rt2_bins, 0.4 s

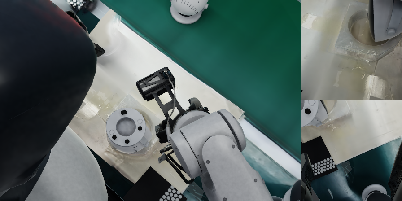R 310 -94 260, 21 37 -90, 93 -35 8, 85. L 286 154 140, 24 -91 -34, -96 -26 4, 121. Camera 99 -205 1098, 23 21 -95, 66 -75 0

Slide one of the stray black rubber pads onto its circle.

0 107 165 118 112 141 161 92 111 99 112 121 120 92 0
